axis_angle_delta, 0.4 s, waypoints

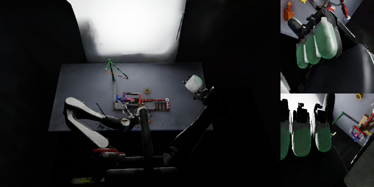R 398 -345 244, 16 13 -98, -79 -57 -20, 85, tips 24 125 70, 31 14 81, 15 70 -3, 30 67 -19, 44 66 -31. L 235 7 120, 18 20 -96, 55 -83 -7, 38, tips 6 -107 87, 6 -43 90, 16 -80 19, 36 -79 13, 54 -79 7. Camera -132 25 1203, 46 -3 -89, -1 -100 2

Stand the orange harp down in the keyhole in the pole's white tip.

right position: 0.0 0.0 0.0; gripper: 9.0; thumb: 0.0 0.0 0.0; index: 0.0 0.1 0.0
left position: 1.5 -5.0 -5.1; rotation: 0.40 -0.78 -0.49 26.3; gripper: 4.4; thumb: 0.0 0.0 0.0; index: 0.0 -0.1 0.0; ring: 0.0 0.0 0.0
